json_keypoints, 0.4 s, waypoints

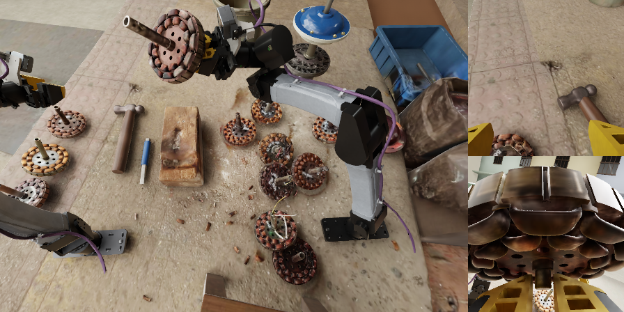R 306 63 421, -34 89 31, 92 25 29, 12. L 430 509 228, 78 -36 -51, -41 -91 1, 69. Camera -82 -3 716, 45 -4 -89, -6 -100 2
{"right": {"points": [346.6, -43.6, 384.6, 291.4, 59.2, 416.8, 320.7, 67.1, 425.9]}, "left": {"points": [336.0, 552.5, 289.2, 411.5, 468.4, 228.9, 448.4, 549.9, 227.8]}}

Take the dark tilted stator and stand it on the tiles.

{"right": {"points": [366.5, -36.8, 367.0, 337.8, 70.8, 412.6, 357.4, 72.9, 415.7]}, "left": {"points": [335.8, 552.2, 289.0, 411.1, 467.7, 228.8, 448.4, 550.1, 227.7]}}
